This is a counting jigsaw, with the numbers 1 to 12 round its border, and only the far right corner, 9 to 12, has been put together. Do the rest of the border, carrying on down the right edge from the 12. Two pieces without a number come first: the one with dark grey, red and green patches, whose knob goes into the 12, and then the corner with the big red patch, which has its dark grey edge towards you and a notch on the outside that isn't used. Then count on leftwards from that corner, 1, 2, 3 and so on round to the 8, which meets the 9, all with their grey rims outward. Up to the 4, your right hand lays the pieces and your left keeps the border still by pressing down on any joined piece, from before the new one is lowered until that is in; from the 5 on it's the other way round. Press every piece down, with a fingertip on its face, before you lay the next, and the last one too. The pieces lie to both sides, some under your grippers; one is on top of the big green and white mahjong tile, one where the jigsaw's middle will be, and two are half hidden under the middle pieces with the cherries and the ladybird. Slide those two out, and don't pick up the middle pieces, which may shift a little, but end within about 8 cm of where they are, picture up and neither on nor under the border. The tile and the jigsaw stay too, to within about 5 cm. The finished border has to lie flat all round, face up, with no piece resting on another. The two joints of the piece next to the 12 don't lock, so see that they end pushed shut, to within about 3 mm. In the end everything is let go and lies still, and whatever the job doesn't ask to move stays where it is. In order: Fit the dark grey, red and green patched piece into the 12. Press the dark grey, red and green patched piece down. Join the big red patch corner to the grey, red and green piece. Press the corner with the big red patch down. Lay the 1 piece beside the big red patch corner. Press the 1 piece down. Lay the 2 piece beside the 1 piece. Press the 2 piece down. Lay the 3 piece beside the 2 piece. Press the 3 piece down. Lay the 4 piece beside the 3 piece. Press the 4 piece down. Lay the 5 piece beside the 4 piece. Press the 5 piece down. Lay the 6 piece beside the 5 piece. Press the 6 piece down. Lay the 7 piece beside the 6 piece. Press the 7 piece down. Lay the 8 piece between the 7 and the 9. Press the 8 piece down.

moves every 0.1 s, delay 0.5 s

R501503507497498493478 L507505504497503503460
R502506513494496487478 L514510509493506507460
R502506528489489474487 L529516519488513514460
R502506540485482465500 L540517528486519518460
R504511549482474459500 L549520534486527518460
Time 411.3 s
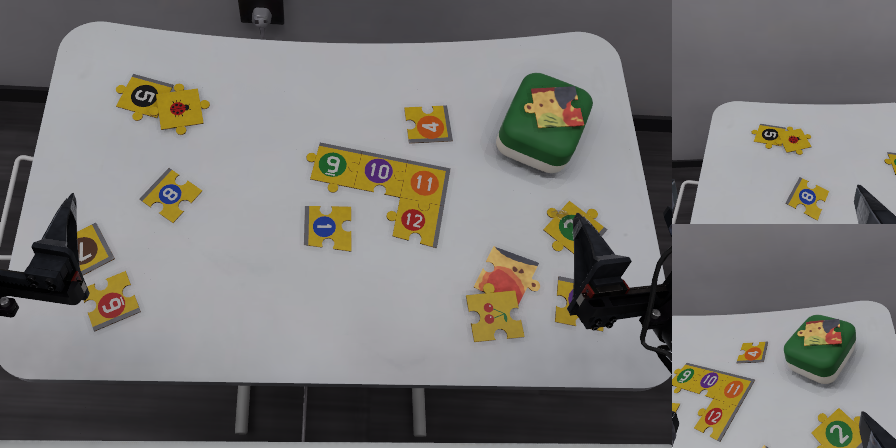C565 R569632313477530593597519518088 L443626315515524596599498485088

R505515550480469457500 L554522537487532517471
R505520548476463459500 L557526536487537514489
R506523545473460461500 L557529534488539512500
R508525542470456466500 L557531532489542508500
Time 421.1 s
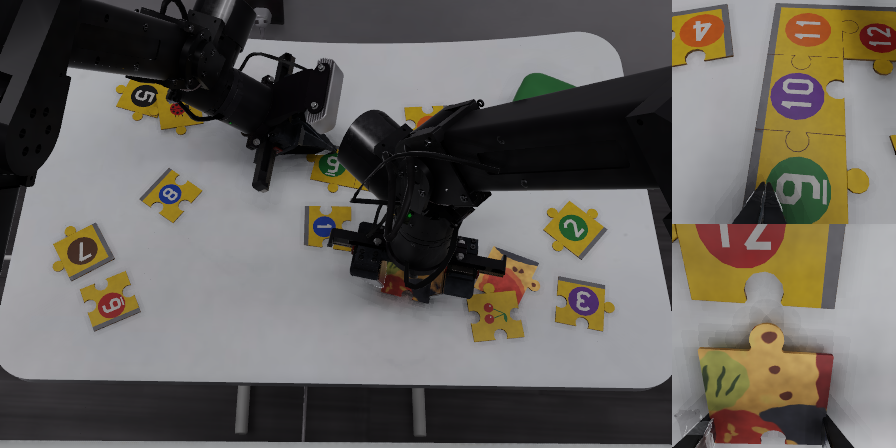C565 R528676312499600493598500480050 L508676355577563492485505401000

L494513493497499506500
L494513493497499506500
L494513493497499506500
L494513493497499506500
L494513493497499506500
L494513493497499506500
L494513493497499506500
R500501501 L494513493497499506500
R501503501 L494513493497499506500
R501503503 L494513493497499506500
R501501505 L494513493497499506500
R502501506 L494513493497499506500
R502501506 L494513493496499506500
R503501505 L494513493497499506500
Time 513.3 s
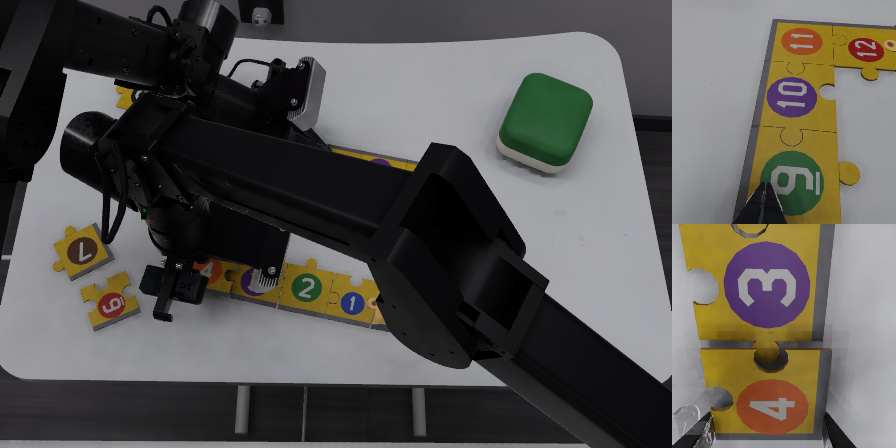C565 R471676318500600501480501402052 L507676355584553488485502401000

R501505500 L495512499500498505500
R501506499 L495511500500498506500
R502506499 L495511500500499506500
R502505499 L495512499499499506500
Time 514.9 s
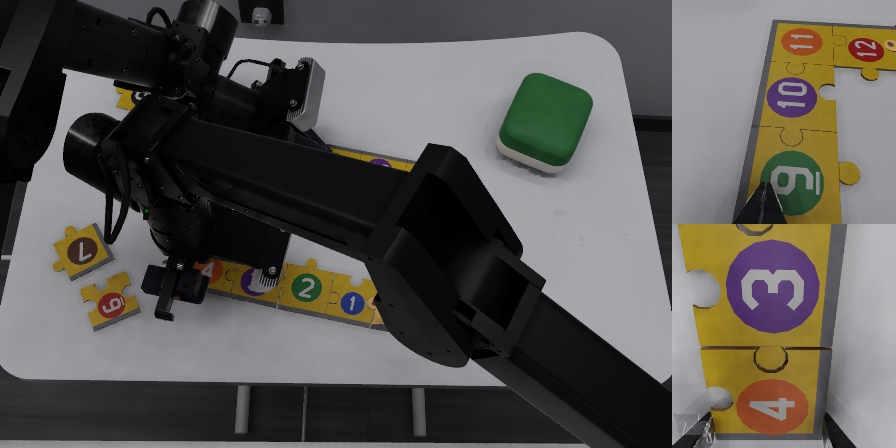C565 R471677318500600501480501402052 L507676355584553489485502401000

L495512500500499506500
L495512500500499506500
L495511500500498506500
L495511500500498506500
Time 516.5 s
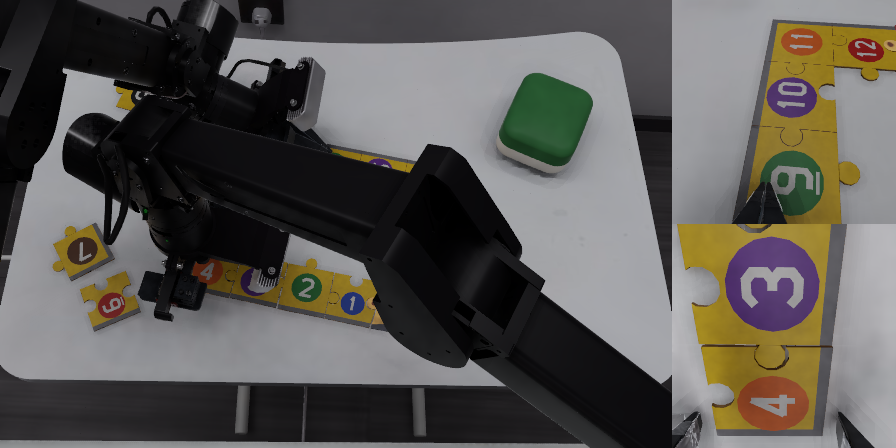C565 R471677318499600501480501402066 L507676355584553489485502401000

R510495500 L495512500500499506500
R508497502501501501460 L495512499500498506500
R506500502501500501460 L495511500500498506500
R503503502501500501460 L495511500500498506500
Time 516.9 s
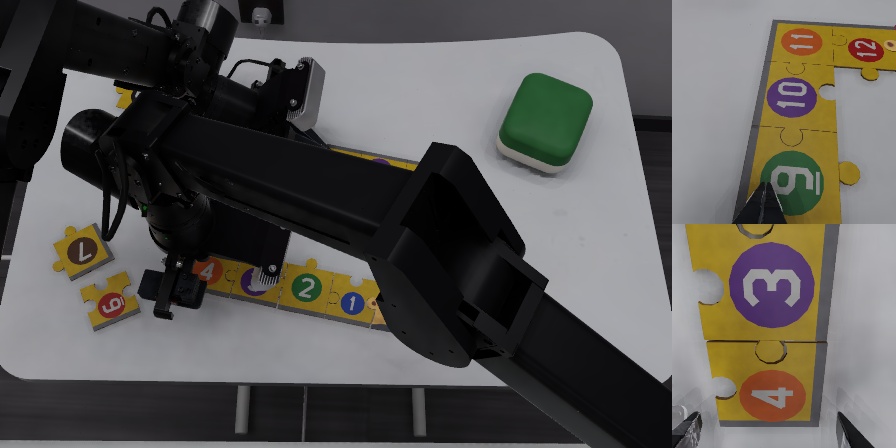C565 R472675318500600500480500402066 L507676355584553489485502401000

R500503502501500501467 L495511500500499506500
R499503503501501501479 L495512500500499506500
R501505502 L495512499499498506500
R503508500 L495511500500498506500
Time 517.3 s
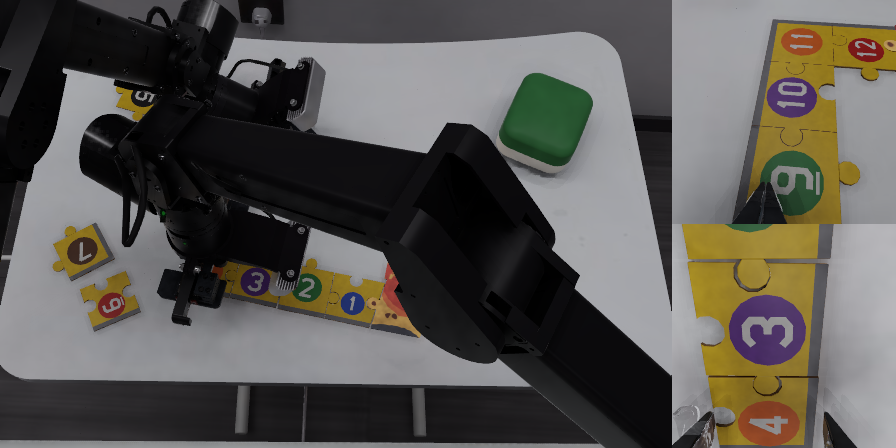C565 R476676316501600500480500402043 L507676355584553489485502401000

R504509500 L495511500500498506500
R505511499 L495511500500499506500
R506514498 L495512500500499506500
R507515498 L495512499500498506500
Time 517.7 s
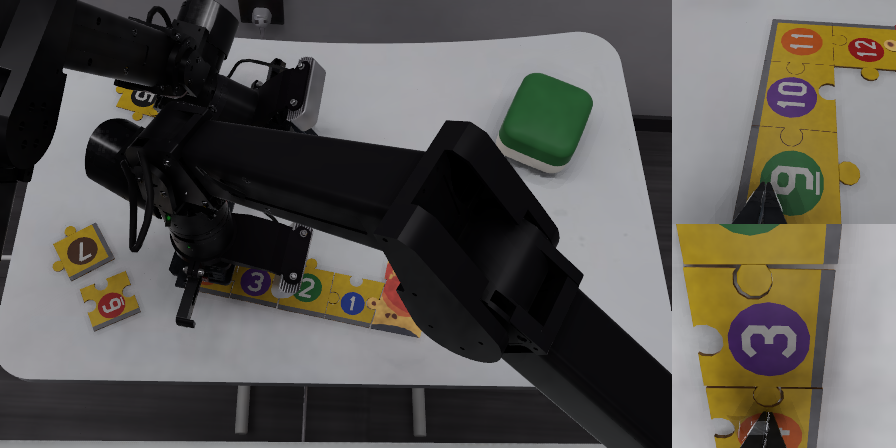C565 R476677317500600501480501402000 L507676355584553489485502401000

R506515498 L495511500500498505500
R506514498 L495511500500499505500
R506514499 L495512500499499506500
R506514498498500498500 L495511500499498506500
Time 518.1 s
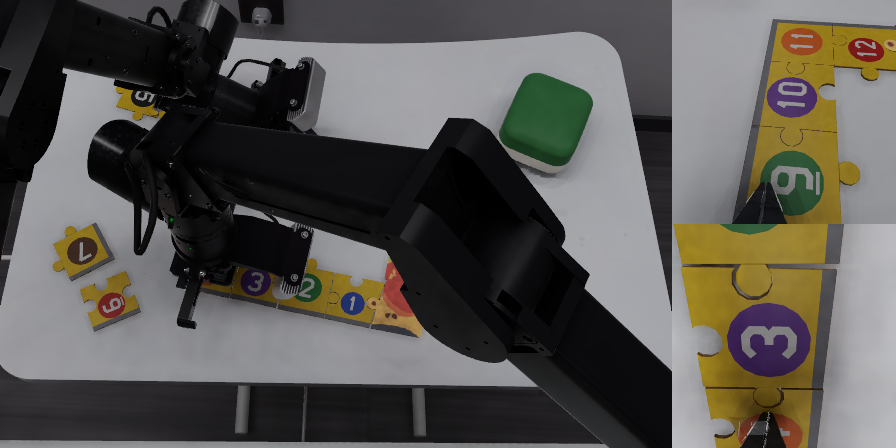C565 R476677317498600502480501402000 L507676355584553489485502401000

R506515498498500497500 L495511499500498505500
R506514498 L495512500500498505500
R506514498 L495512500500499506500
R506514498 L495511500500499506500
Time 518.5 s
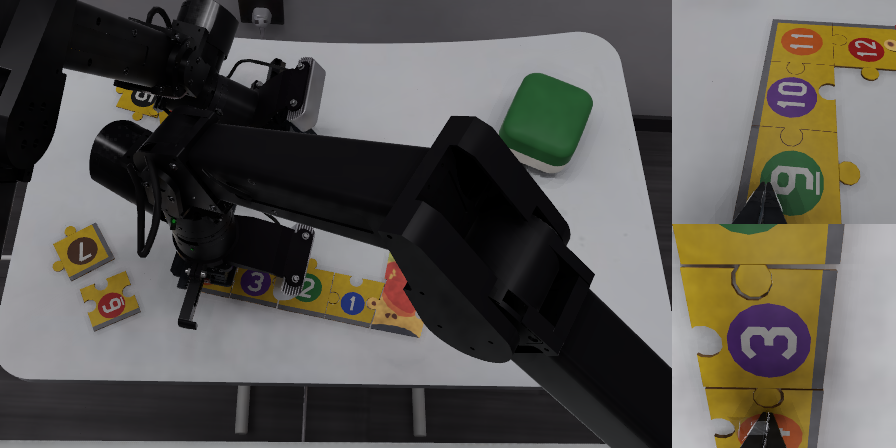C565 R476677317498600502480502402000 L507676355584553489485502401000

R506514498 L495511500500498506500
R506514498 L495511500500498506500
R506514498 L495512500500499506500
R506514498 L495512500500499506500
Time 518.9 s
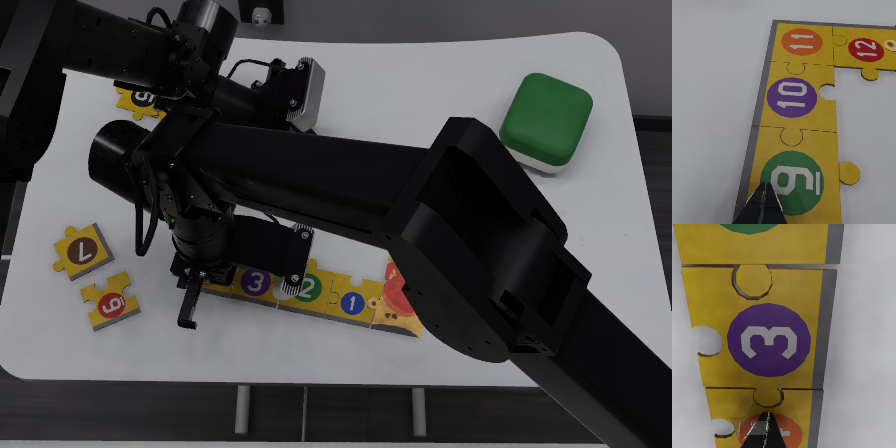C565 R476677317498600502480502402000 L507676355584553489485502401000

R506514498 L495511500500498506500
R506514498 L495511500500498506500
R506514498 L495512500500498506500
R506514498 L495512500500499506500
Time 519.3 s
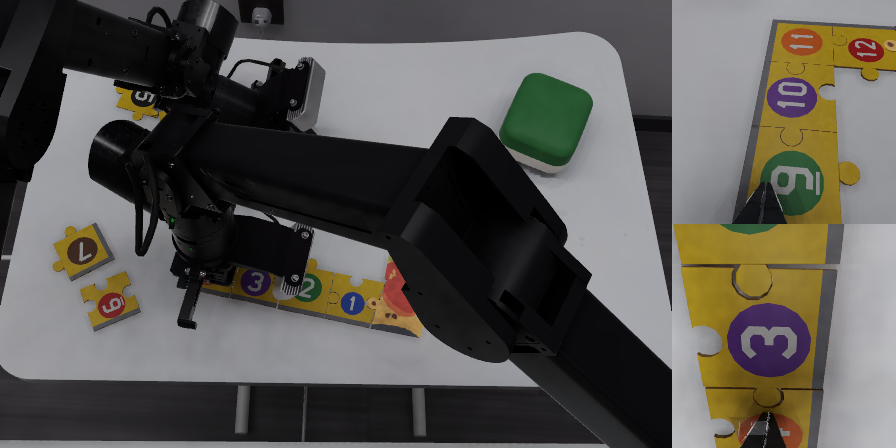C565 R476677317498600502480502402000 L507676355584553489485502401000

R506514498 L495511500500499506500
R506514498 L497505502500498506500
R506514498 L499499504500498506500
R506514498 L499496504500499505500
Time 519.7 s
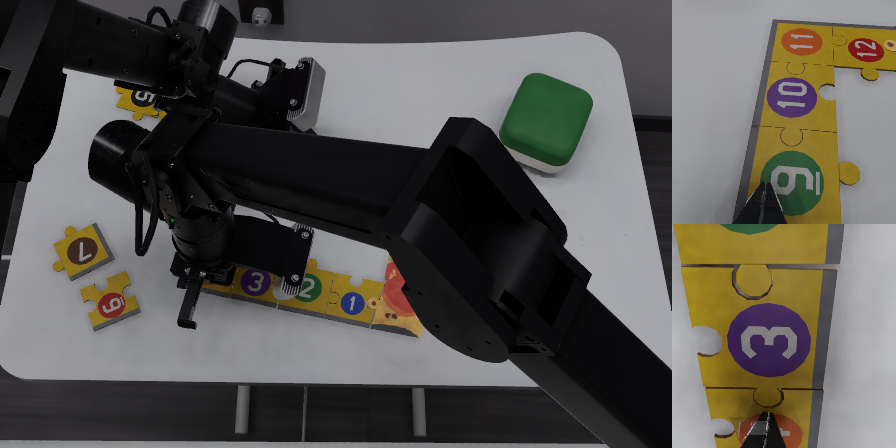C565 R476677317498600502480501402000 L507676355584553489485502401000

R506514498 L499492504501499504500
R506514498 L499487503
R506514498 L500481503
R506514498 L497470504495496500540
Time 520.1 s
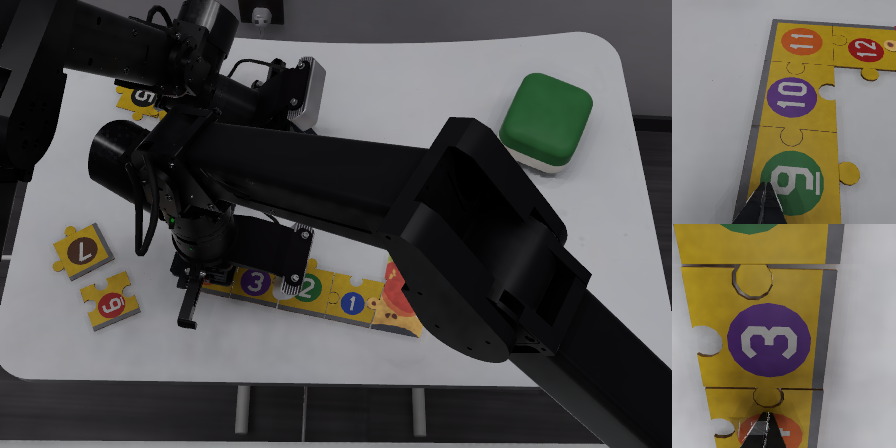C565 R476677317498600502480501402000 L507676355584554488485501401000

R506514498 L495458506490492501540
R504507500 L486456511480482505540
R501499502 L479462514472474510534
R501493501 L471474514466465514522
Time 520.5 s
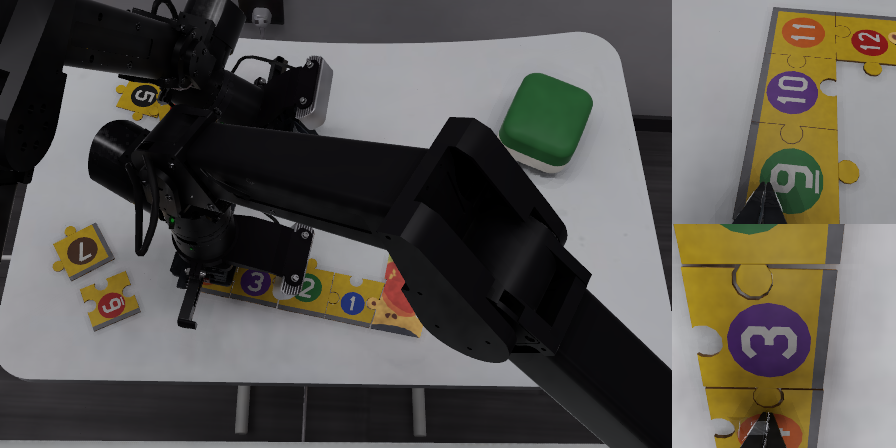C565 R476677317498600502480501402000 L506676355579560489486500401000

R502487501 L469480514465461516510
R511485499501494499500 L470483515467457516500
R518485497502487499500 L470485515469454516500
R532486496505471499500 L469489514471451515500
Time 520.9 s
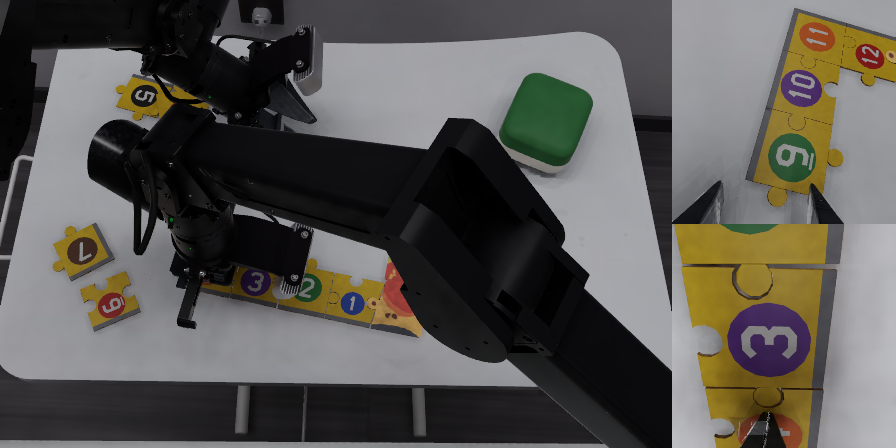C565 R476677317499600501480501402000 L501669357573568490503482402048

R544489494508458498500 L469489516473450515500
R553492493509448496500 L469491516477448515500
R555494494509444495500 L470491515479447515500
R556497494509442493500 L470491516483445514500
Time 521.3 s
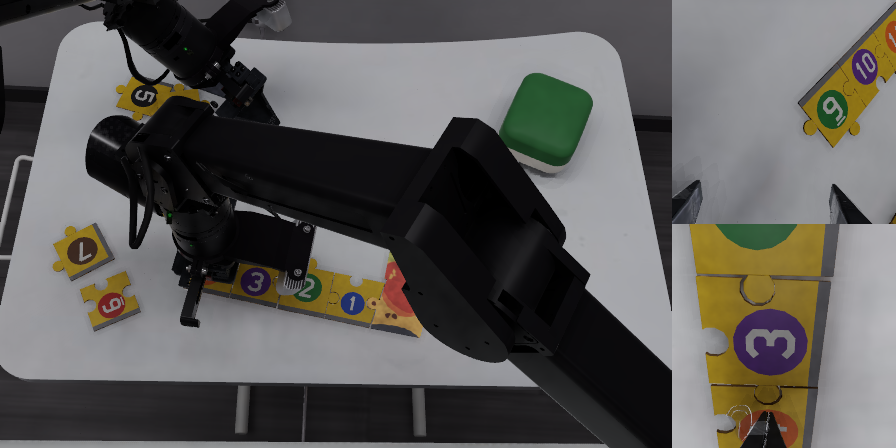C565 R479674316502600501485501401000 L486666362556582492556455430063

R557498494509441491500 L470491516486444514500
R551499495508445490500 L469494516490442514500
R547500496508450490500 L469496517493442514500
R532501499506464493500 L472500516497446512500
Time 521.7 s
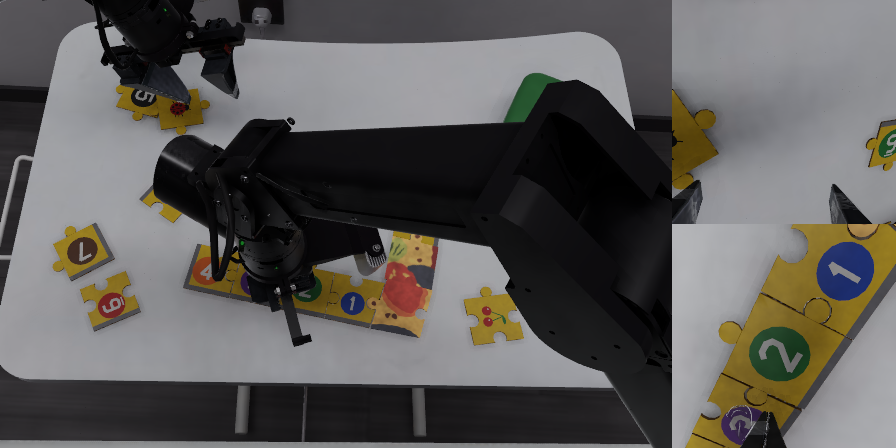C565 R497671311504600508536506407000 L472665367536593494593463492063

R521502501505475495500 L474503515500450510500
R507506503503488498500 L484505512502463506500
R503509503502495499500 L492507511503474502500
R500510503 L500502509503486499500
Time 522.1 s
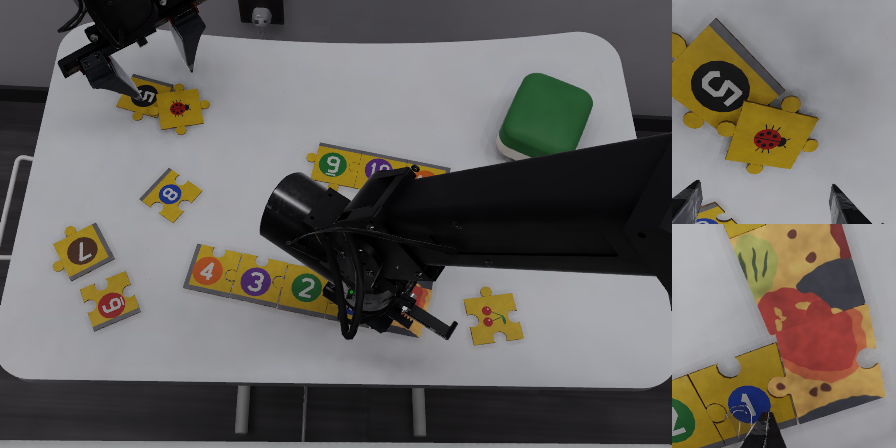C565 R520671307506598519587504452000 L458666372515599496580490559063

R502510502 L505497508503494497500
R502509502 L507493507503498496500
R502508501 L508492506503499495500
R502505501 L508493506503499495500
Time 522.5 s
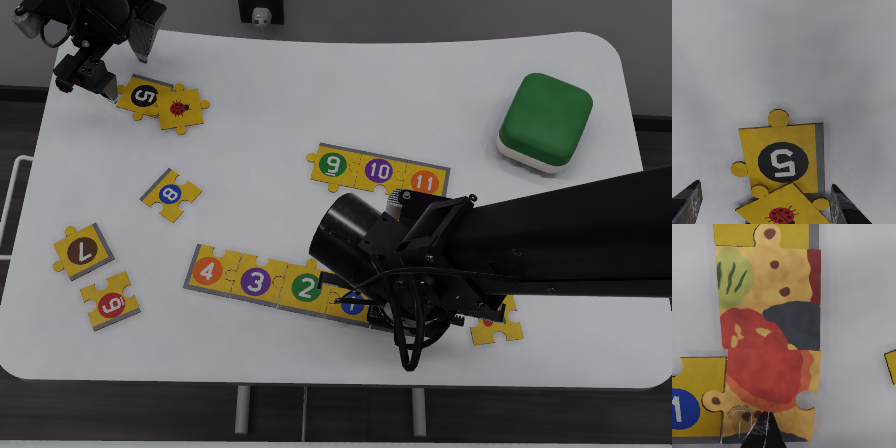C565 R527673306505597524598500478000 L447670374498600497539503592063

R502502501 L508493506503499495500
R503503500 L507493505502500496500
R504505498 L505493504502500497500
R506507496 L503495502
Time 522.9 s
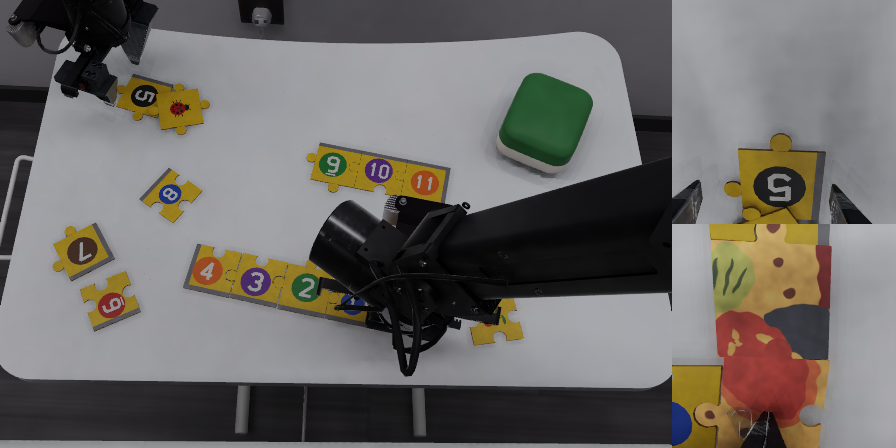C565 R527676307505597525598501479000 L445671375496600497532504595063

R508509493 L501498500
R508509494
R508509494
R508509493497501499500
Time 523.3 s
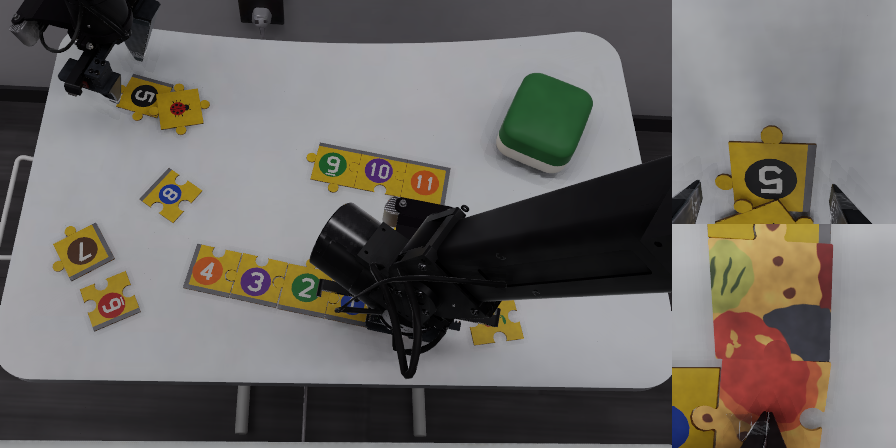C565 R527677307504597525598501480000 L446671376499600499531501595063

R507509493497501499500
R507509493497501498500
R507509493496501498500
R508509494496501498500
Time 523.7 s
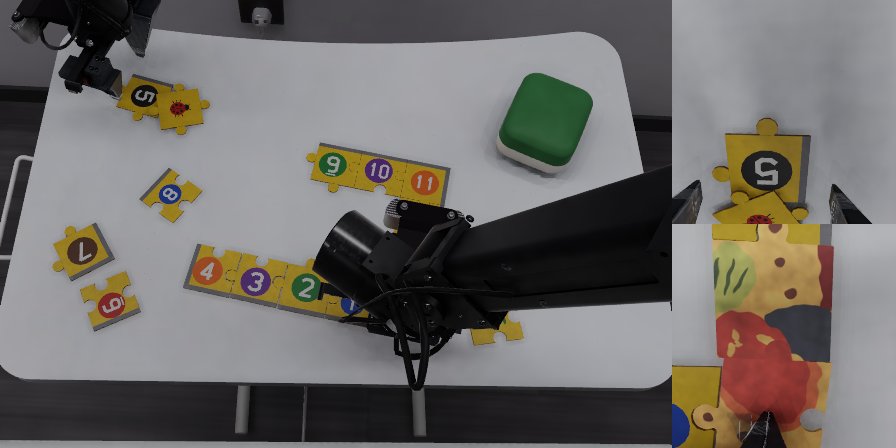C565 R527677307503596528598503480000 L447670376500600500531500595063

R507509493496501499500
R507509493497501499500
R507509493497501499500
R507509493496501499500
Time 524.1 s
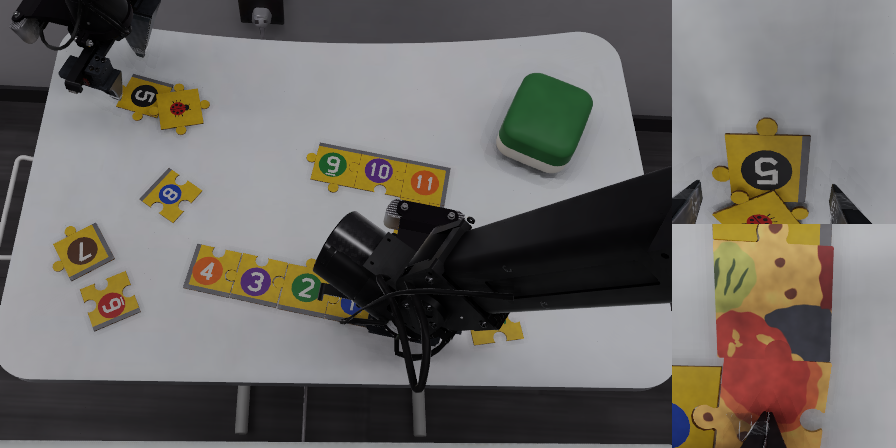C565 R527677307503596529598503480000 L447670376500600500531500595063

R507509493496501499500
R507509493496501498500
R507509493496501498500 L500507500
R507509493496501499500 L500513499
R507509493496501499500 L500515499
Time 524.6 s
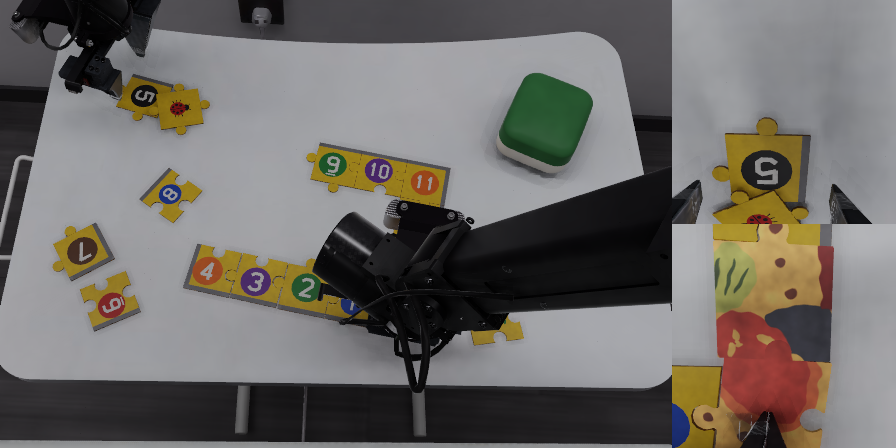C565 R527677307503596529598503480000 L447670376500600500531500595063

R507509493496501499500 L500512500
R507509493496501499500 L500511500
R507509493496501499500 L500513499
R507509493496501499500 L500514498
R507509493496501499500 L500513498
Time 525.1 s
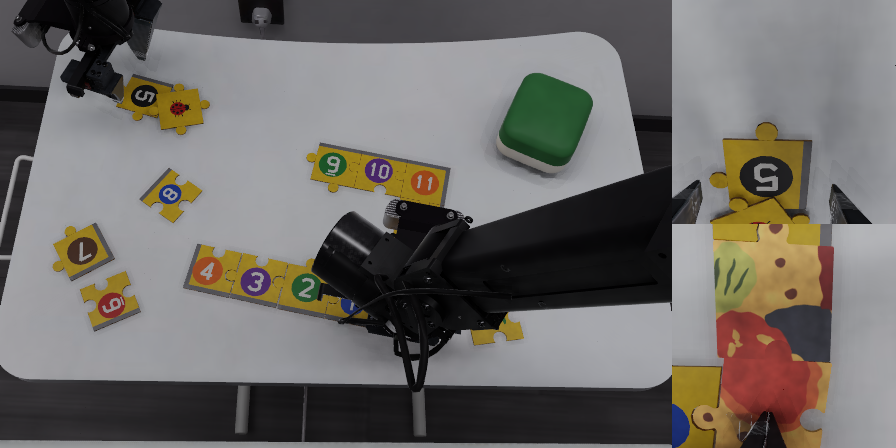C565 R527677307504596529598502480000 L447671376500600500531500595063

R507509493496501499500 L500512498
R507509493496501499500 L500512498
R507509493496501499500 L500511498
R507509493496501499500 L500509498
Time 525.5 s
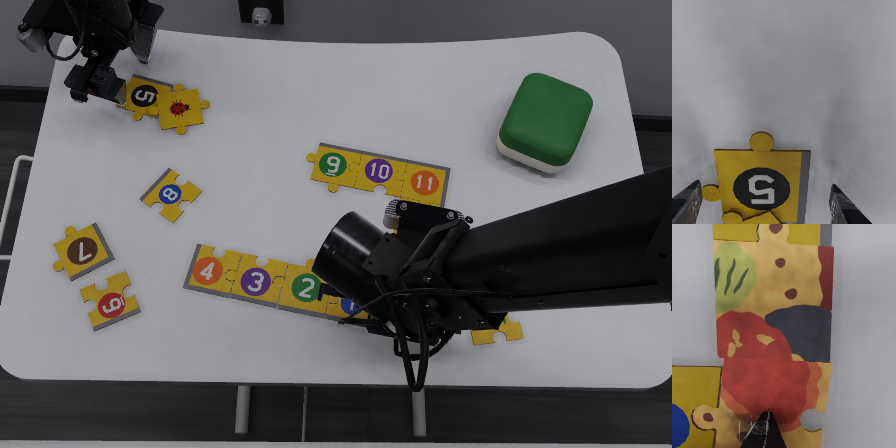C565 R527677307503596529598502480000 L447674377500600501531499595063

R507509493496501499500 L500507498
R507509493496501499500 L499506498
R507509493496501499500 L499506498
R507509493496501499500 L500506498
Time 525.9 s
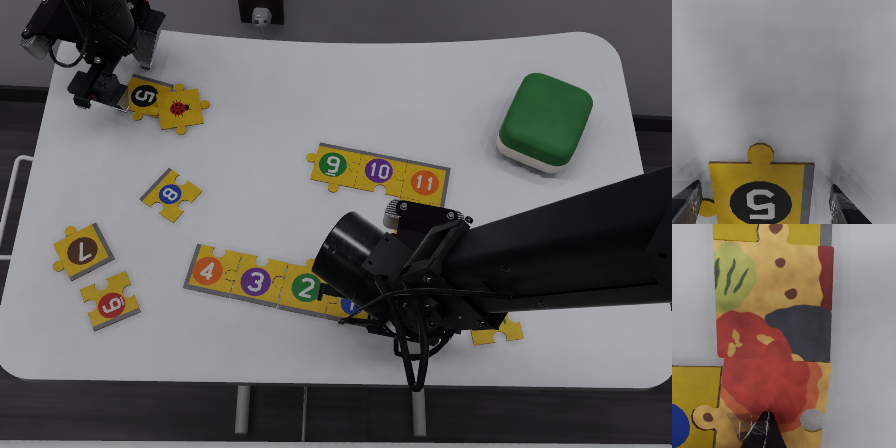C565 R527677307503596529598502480000 L447676377500600501531499595063

R507509493496501499500 L500504498
R507509493496501499500 L500504499499499501478
R507509493496501499500 L500504499499499501478
R507509493496501499500 L500503501501500500487
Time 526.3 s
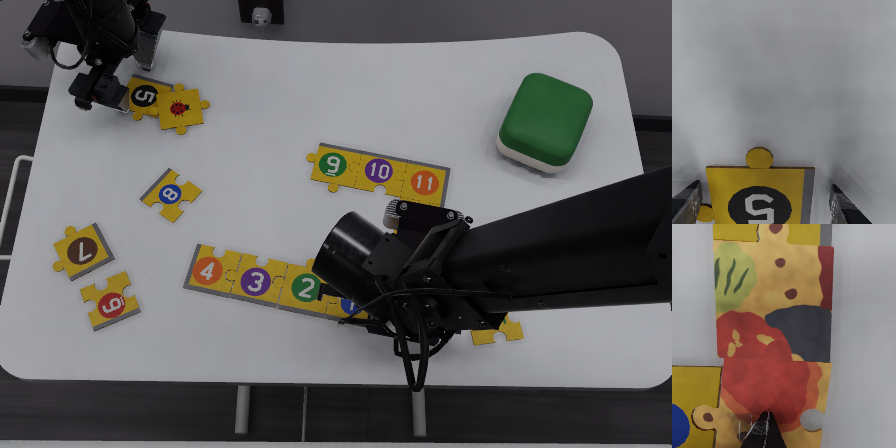C565 R527677307503596529598502480000 L447677377500600501531499595063

R507509493496501499500 L500503501501500500492
R507509493496502499500 L500503501500500500492
R507509493496502499500 L500503501500500500492
R507509493496501499500 L500503501
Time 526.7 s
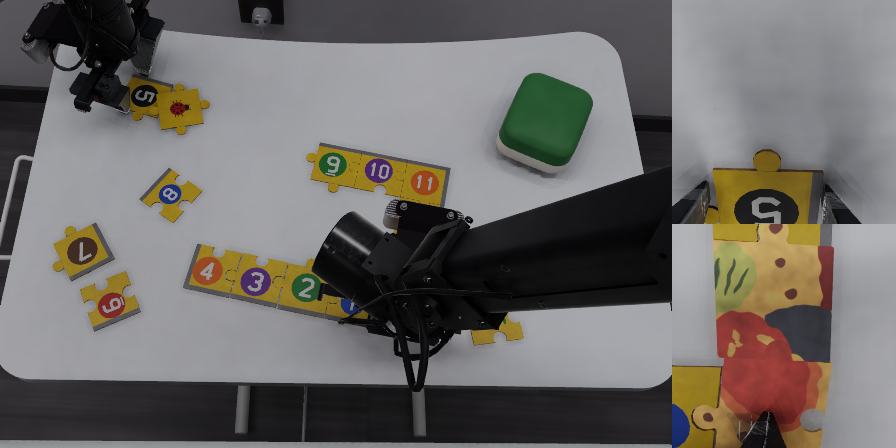C565 R527677307503596529598502480000 L447678376500600500531500595055

R507509493496501499500 L500503501
R507509493496501499500 L500503501
R507509493496501499500 L500503501
R507509493496501499500 L500503501
